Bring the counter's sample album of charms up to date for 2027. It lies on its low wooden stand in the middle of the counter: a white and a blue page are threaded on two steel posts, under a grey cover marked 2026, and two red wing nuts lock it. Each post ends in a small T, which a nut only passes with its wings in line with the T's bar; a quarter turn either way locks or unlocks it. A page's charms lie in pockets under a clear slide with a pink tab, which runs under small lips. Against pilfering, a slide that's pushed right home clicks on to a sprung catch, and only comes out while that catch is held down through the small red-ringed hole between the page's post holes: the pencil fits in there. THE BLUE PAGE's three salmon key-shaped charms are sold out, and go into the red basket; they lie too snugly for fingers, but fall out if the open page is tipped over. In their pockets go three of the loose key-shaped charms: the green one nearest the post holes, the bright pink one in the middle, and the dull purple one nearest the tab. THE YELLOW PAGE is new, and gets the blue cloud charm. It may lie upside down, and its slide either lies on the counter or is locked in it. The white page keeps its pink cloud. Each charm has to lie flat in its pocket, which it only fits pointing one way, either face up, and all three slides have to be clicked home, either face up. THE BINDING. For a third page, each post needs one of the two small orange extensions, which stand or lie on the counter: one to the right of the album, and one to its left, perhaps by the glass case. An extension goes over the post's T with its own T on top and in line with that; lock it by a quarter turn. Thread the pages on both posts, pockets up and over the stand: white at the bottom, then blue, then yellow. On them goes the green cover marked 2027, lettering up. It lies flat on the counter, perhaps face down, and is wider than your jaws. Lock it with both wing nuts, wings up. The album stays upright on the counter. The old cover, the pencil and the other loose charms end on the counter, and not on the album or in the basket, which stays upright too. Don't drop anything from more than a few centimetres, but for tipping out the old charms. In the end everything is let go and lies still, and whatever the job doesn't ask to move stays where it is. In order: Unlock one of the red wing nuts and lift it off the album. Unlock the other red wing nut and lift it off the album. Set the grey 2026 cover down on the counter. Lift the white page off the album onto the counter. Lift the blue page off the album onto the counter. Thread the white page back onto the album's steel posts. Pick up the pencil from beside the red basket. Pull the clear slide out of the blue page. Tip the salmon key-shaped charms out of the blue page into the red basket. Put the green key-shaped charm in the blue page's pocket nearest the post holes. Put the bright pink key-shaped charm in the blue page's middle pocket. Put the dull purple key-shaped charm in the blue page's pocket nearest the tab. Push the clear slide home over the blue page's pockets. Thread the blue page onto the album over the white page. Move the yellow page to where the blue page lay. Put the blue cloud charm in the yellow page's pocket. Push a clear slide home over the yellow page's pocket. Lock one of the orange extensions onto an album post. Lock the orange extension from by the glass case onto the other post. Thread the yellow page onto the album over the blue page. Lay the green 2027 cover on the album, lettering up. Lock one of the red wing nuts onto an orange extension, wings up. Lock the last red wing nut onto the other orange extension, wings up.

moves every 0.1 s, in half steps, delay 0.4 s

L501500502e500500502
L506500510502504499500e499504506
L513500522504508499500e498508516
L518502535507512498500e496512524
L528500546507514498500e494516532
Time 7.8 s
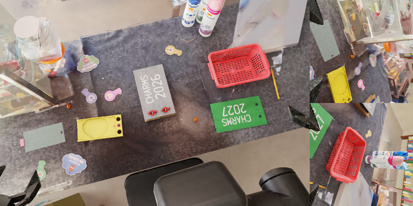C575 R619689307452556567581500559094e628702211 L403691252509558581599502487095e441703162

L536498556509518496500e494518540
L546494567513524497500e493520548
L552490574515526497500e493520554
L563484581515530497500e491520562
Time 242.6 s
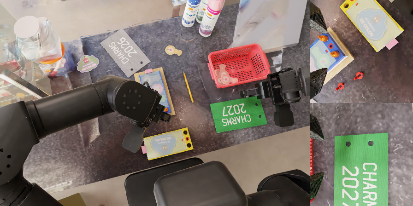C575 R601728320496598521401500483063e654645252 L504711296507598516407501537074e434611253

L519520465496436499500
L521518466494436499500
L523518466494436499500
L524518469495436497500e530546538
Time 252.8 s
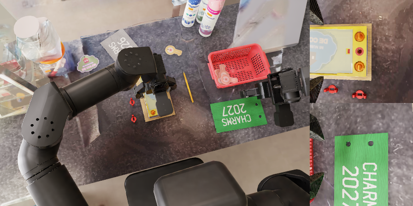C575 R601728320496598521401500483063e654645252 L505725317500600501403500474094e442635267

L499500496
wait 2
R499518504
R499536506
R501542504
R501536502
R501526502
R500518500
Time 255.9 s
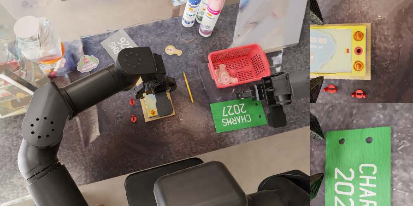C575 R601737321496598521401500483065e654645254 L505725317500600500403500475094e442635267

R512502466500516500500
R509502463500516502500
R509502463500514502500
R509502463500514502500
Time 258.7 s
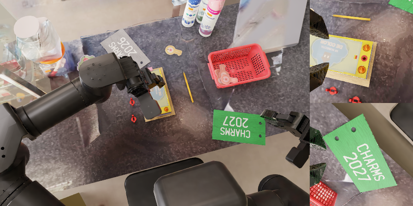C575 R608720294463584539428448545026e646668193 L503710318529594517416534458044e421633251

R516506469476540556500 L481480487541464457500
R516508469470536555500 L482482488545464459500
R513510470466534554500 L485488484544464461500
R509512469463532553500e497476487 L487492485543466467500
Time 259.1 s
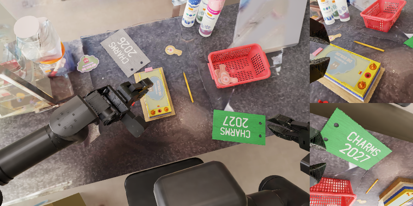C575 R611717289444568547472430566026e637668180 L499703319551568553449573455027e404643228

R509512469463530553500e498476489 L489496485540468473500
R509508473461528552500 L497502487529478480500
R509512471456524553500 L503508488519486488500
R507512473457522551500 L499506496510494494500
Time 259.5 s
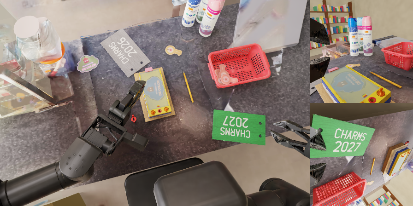C575 R613717284432552552519444581026e635663176 L494695320546526585485597479026e401654215

R506512475455520551500 L502508499
R504512474453518550500
R506512475451516548500
R506512475451514548500
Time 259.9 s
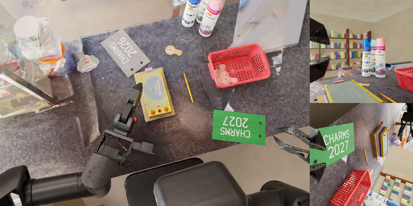C575 R615717279424537554552483584026e636657175 L493694318535502594499600498026e404665220

R506512477451512548500
R505514479449510549500
R505514479449508549500
R505516479447506547500
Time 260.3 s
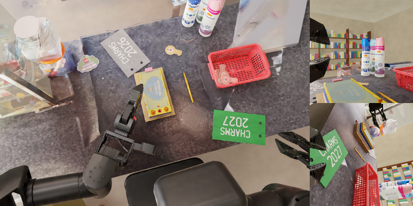C575 R617718275420526554560533573026e640651178 L493694318535502594499600498026e404666220

R505518479447506547500
R505518479447504547500
R507518479447502547500
R506520485456502539500
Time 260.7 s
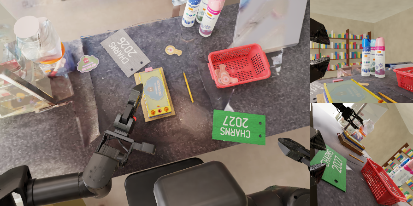C575 R618720271417514554544576548026e646647185 L493694318535502594499600499026e404666220

R503524486461500532500 Le500508492
R498540493476500521500 Le500508492
R496558501490500508500
R493554504
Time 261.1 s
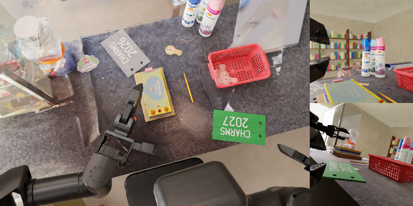C575 R619722267416505553514598514026e652647196 L493694318534501594499600499026e404666220

R494544507
R495522505
R497506503
hold
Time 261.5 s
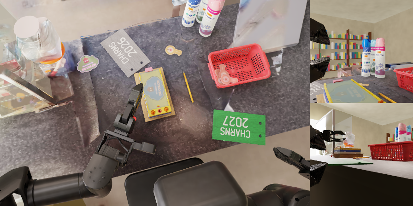C575 R620731265416502554502600499026e655652204 L493694318534501594500600499026e404667219

hold
hold
R484502508
R467502519498498500500
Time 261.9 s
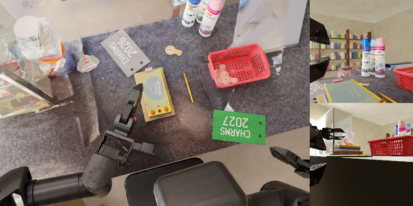C575 R619735266416502554501600499026e654657206 L493694318534501594499600499026e404667219

R466496521
R473496516
R476498515
R478496515
R487496509
R495498503
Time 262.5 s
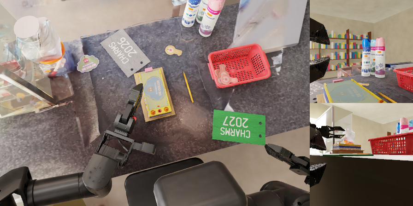C575 R614736269415503553502600498026e655657206 L493694318534501594499600499026e404667219

hold
hold
hold
R500498500500500502474
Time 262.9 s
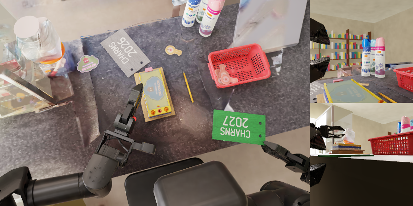C575 R610736271415503552502600498026e654657206 L493694318534501594499600499026e404667219

R500498500500500502474
R500500500500500500483
hold
hold
hold
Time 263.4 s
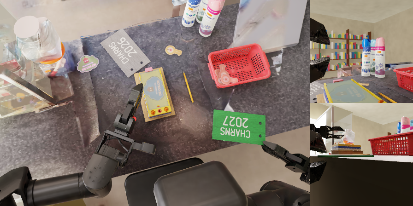C575 R610735271415502553501600498011e654657206 L493694318534501594499600499026e404667219

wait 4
R502476500
R502448500
R494422501
R487410503501504502497
R465400516501508502497
R446396528501510502497
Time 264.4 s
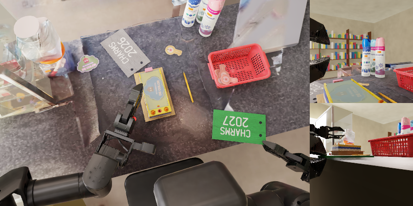C575 R610732271415503552502600498004e654654205 L493694318534501594499600499026e404667219

R423406537503512505497
R411424544501516502497
R399446550503516505497
R393460552505516505497
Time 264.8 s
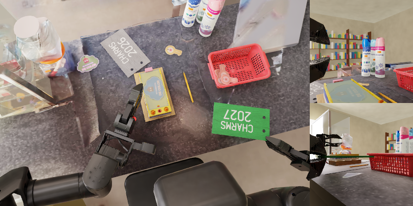C575 R605715275417503555503600498004e652643197 L493694318534501594499600499026e404667219

R386470555505516505497
R386470555504516507497
R383474556504516507497
R382476556504516507497
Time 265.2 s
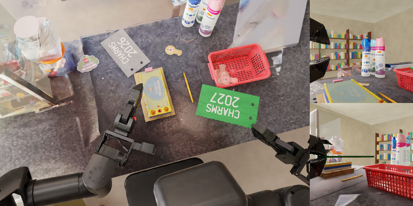C575 R586705285424504565503600497004e648640189 L493694318534501594499600499026e404667219

R380474555504514509497
R377472557506514510497
R377468559508514508497
R378462561508516510497
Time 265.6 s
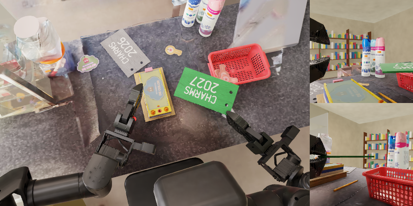C575 R565704296434505575504600497004e646654187 L493694318534501594499600499026e404667219

R382460564508518510497
R383458566506518510497
R393456560506516510497
R400454556506514510497
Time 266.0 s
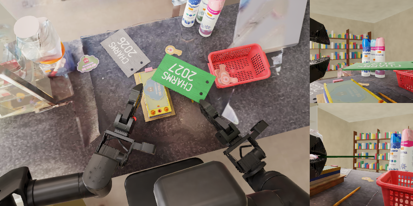C575 R542704307443505582504600497004e636683193 L493694318534501594499600499026e404667219

R426464542504510507497e412550559
R448468528504506507497e454532561
R470478511
R487486503
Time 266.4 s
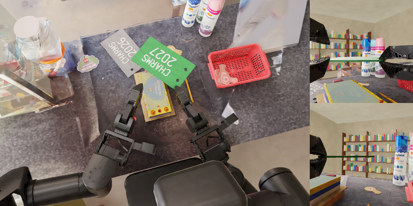C575 R520700319453503588503600498004e609708198 L493694318534501594499600499026e404667219

R498492501
R498492501
R498490501
R500490500
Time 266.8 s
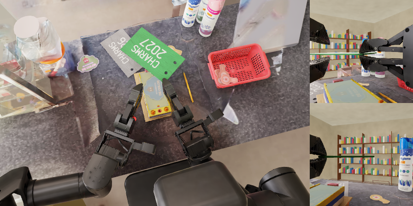C575 R511696324457501590500600499004e598715206 L493694318534501594499600499026e404667219

R500494500
R500494500
R500494500
R500494500
R500494500
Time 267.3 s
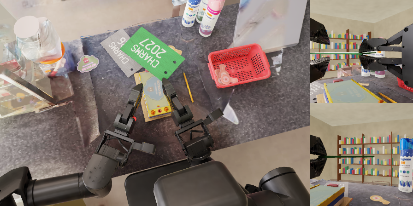C575 R511696324457501590500600499004e598715207 L493694318534501594499600499026e404667219

R500496500
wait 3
L507502522
L515506547
L519504556
L518502554
L514498543
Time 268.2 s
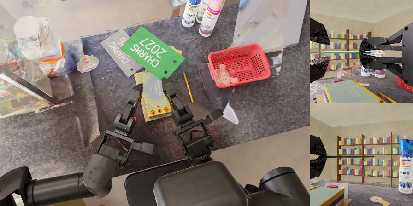C575 R511696324457500590499600500004e598715207 L493695319534502594499600498026e405667220

L512496534
L510498527
L510498525
L507498514
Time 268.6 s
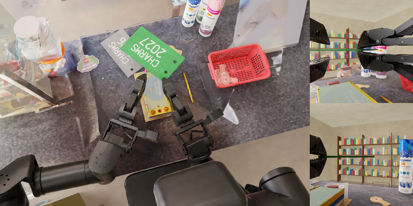C575 R511695324457500590499600500004e598715207 L496696329534502594499600498026e408669228

L503498505
hold
hold
L500500500498498500474
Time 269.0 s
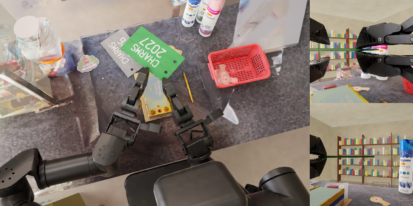C575 R511695324457500590499600500004e598715207 L498696334534502594499600499026e410670231

L500500500498498500474
L504498499500500500482
hold
hold
